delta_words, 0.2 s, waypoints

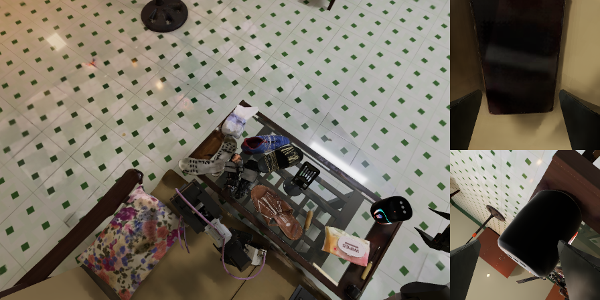R 755 938 74, -5 78 63, -36 57 -74, 86. L 40 1133 -19, 34 93 -11, -33 1 -94, 86. Camera 1164, 0 93 36, 100 0 0

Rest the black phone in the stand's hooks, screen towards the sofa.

R right 0 open 1 L down 4 tipaway 0 open 1
